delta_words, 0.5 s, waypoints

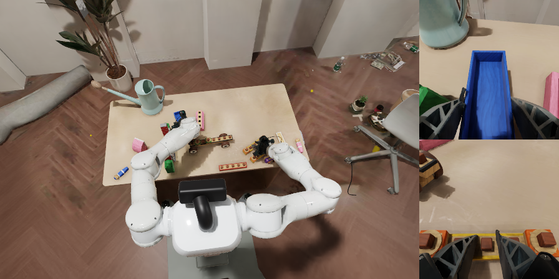R 247 1276 629, -43 70 57, 80 0 60, 22. L -192 1236 765, -29 74 60, 93 6 37, 52. Camera 1304, -2 89 46, 100 2 0

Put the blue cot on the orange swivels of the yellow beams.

R up 3 away 1 tipaway 0 open 1 L right 34 up 81 near 52 tipnear 3 cw 34 tipleft 6 close 41
